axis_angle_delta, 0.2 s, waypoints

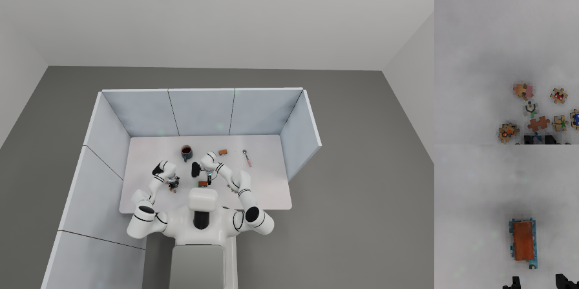R 343 -28 63, 0 0 -100, 100 0 0, 50. L 320 209 16, 0 0 -100, 84 -54 0, 21. Camera -163 -49 1430, 50 -2 -87, 0 -100 2

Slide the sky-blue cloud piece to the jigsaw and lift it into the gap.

right position: 0.0 0.0 0.0; rotation: 0.04 0.39 -0.92 0.1; gripper: 5.0
left position: -0.1 -0.1 -0.3; rotation: -0.15 0.24 -0.96 0.2; gripper: 2.0
